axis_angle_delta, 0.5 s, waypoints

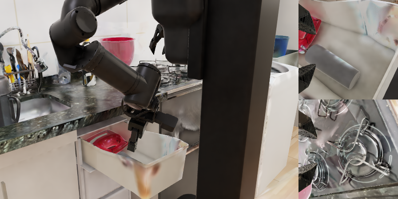R 362 -252 412, 45 -12 -88, 36 93 6, 52. L 40 207 152, 42 -26 -87, -35 84 -42, 62. Camera -718 893 668, 67 -67 -31, -71 -71 0

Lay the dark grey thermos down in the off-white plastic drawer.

right position: 0.0 0.0 0.0; rotation: 0.11 -0.12 0.99 0.8; gripper: 5.2
left position: 5.2 2.6 7.4; rotation: -0.77 0.00 0.64 33.1; gripper: 5.5
